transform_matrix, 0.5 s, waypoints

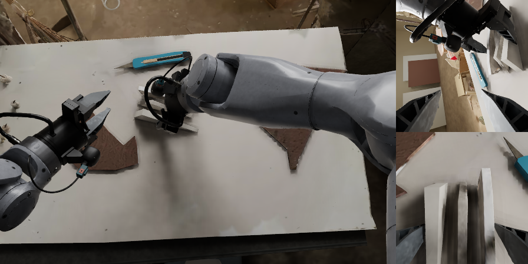R 415 87 18, 13 47 -87, 97 -26 0, 77. L 382 190 160, 75 -51 -42, -38 19 -90, 50. Camera 145 -1 850, 25 1 -97, 0 -100 -1
right matrix: 0.223 0.966 0.129 0.415 0.844 -0.257 0.470 0.087 0.487 0.004 -0.873 0.018; gripper: 0.077
left matrix: -0.545 -0.381 0.747 0.382 -0.837 0.190 -0.513 0.190 0.054 -0.905 -0.422 0.160; gripper: 0.050

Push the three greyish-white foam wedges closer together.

right matrix: 0.222 0.967 0.125 0.414 0.846 -0.255 0.468 0.088 0.485 0.002 -0.875 0.016; gripper: 0.069
left matrix: -0.544 -0.381 0.748 0.382 -0.838 0.189 -0.513 0.190 0.054 -0.905 -0.421 0.160; gripper: 0.051
